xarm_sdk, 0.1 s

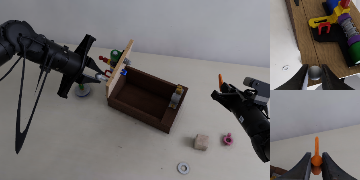R 444 -265 191, 92 26 -31, 14 -92 -37, 14. L 349 111 270, 35 -53 -77, 77 -31 56, 18. Camera 9 -63 697, 59 12 -80, 20 -98 0
right.set_servo_cartesian([443.6, -264.6, 191.1, -130.0, -61.3, -37.9])
right.set_gripper_position(115)
left.set_servo_cartesian([348.5, 110.8, 270.0, 144.1, 17.7, 55.9])
left.set_gripper_position(153)

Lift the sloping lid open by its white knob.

right.set_servo_cartesian([478.3, -256.8, 197.5, -121.0, -37.8, -61.2])
right.set_gripper_position(0)
left.set_gripper_position(108)
